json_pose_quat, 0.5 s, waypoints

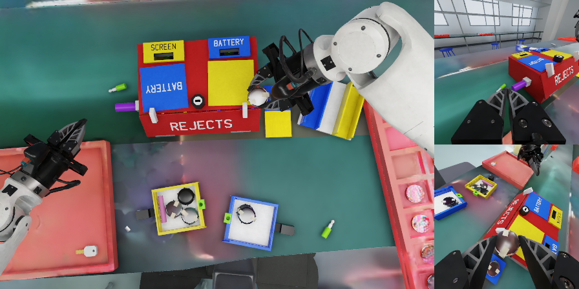R 466 -53 179, -18 61 -77, 80 55 24, 40. L 414 347 127, 80 -45 -41, -49 -87 0, 0. Camera 301 -1 868, 9 5 -99, 0 -100 -5
{"right": {"position": [0.466, -0.053, 0.179], "rotation": [0.224, -0.403, -0.851, -0.250], "gripper": 0.040}, "left": {"position": [0.414, 0.347, 0.127], "rotation": [0.139, 0.811, -0.212, 0.527], "gripper": 0.000}}

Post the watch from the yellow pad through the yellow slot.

{"right": {"position": [0.506, 0.025, 0.294], "rotation": [0.009, -0.179, -0.966, -0.186], "gripper": 0.025}, "left": {"position": [0.415, 0.347, 0.128], "rotation": [0.139, 0.812, -0.212, 0.526]}}
